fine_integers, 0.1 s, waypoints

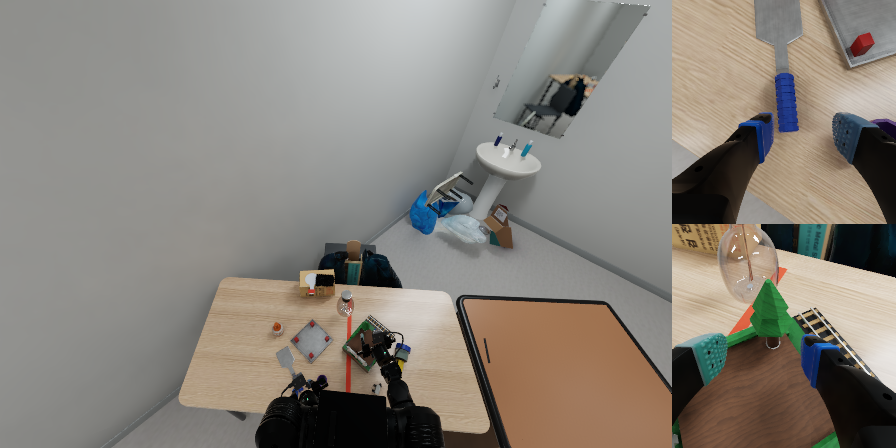R 361 -99 96, 85 33 -42, 36 -93 0, 55. L 163 156 75, 58 30 -76, 50 -87 4, 45. Camera -75 47 1195, 70 1 -72, 4 -100 2
36062,-9930,9641,-24508,-4578,-15700,5490,16276,15612,7454,-27147,-7413,-10262,4492

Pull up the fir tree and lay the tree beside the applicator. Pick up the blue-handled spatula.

35999,-10205,9618,-24561,-4728,-15715,5407,16102,15704,6540,-26823,-8093,-9699,4495
